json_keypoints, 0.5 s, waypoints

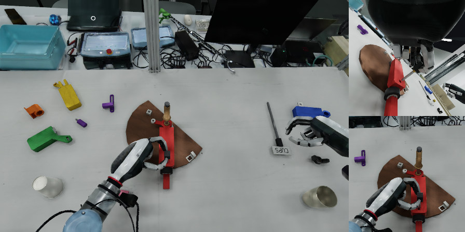R 460 -505 226, 16 97 -20, 95 -21 -24, 36, tips -29 110 191, -30 161 192, -52 159 185, -19 106 114, -62 116 85. L 419 -45 164, -1 -100 2, -100 1 -4, 21, tips -65 -109 174, -63 -151 176, -84 -159 173, -37 -102 119, -79 -117 77. Camera 186 -29 844, 50 -7 -86, -6 -100 5
{"right": {"points": [440.8, -621.4, 249.9, 433.5, -499.5, 232.8, 487.0, -511.3, 219.3], "thumb": [-29.3, 110.0, 191.2], "index": [-30.1, 161.0, 192.4], "middle": [-51.5, 159.3, 185.0], "ring": [-18.6, 106.1, 113.9], "little": [-62.2, 116.1, 84.8]}, "left": {"points": [420.4, 74.9, 162.0, 399.0, -44.9, 163.1, 440.0, -45.2, 164.8], "thumb": [-65.3, -108.9, 174.4], "index": [-62.9, -151.2, 176.2], "middle": [-83.7, -159.0, 172.9], "ring": [-37.0, -101.9, 119.1], "little": [-79.5, -117.0, 76.9]}}

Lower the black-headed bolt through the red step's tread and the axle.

{"right": {"points": [440.7, -621.4, 249.8, 430.7, -498.9, 233.4, 489.7, -511.9, 218.5], "thumb": [-29.3, 110.4, 191.0], "index": [-30.1, 160.6, 192.2], "middle": [-51.5, 159.2, 184.9], "ring": [-18.5, 106.1, 113.8]}, "left": {"points": [418.4, 76.6, 157.3, 408.6, -43.4, 158.5, 428.6, -43.3, 159.6], "thumb": [-65.2, -108.6, 174.6], "index": [-62.9, -151.1, 176.2], "ring": [-36.8, -102.0, 118.9]}}
